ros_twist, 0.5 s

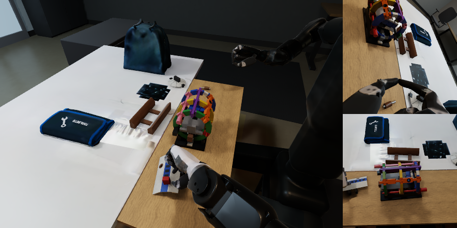R 362 -260 183, 58 68 -45, 71 -16 68, 0, tips 10 99 174, 10 121 182, -6 89 119, -24 94 123, -44 99 121. L 430 291 53, 54 13 -83, 24 -97 1, 27, tips -14 100 176, -12 151 179, 3 103 116, 23 104 115, 41 111 118. Camera 312 608 570, 28 -72 -63, -93 -36 0

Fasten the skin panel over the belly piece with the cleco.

right_twist: {linear: {x: 0.001, y: 0.000, z: 0.000}, angular: {x: 0.00, y: 0.00, z: 0.00}}
right_gripper: {position: 0.000}
right_thumb: {thumb_x: 0.000, thumb_y: 0.000, thumb_z: 0.000}
right_index: {index_x: 0.000, index_y: 0.000, index_z: 0.000}
right_middle: {middle_x: 0.000, middle_y: 0.000, middle_z: 0.000}
right_ring: {ring_x: 0.000, ring_y: 0.000, ring_z: 0.000}
right_little: {little_x: 0.000, little_y: 0.000, little_z: 0.000}
left_twist: {linear: {x: 0.005, y: 0.002, z: -0.005}, angular: {x: 0.00, y: 0.00, z: 0.00}}
left_gripper: {position: 0.025}
left_thumb: {thumb_x: 0.000, thumb_y: 0.000, thumb_z: 0.000}
left_index: {index_x: 0.000, index_y: 0.000, index_z: 0.000}
left_middle: {middle_x: 0.000, middle_y: 0.000, middle_z: 0.000}
left_ring: {ring_x: 0.000, ring_y: 0.000, ring_z: 0.000}
left_little: {little_x: 0.000, little_y: 0.000, little_z: 0.000}
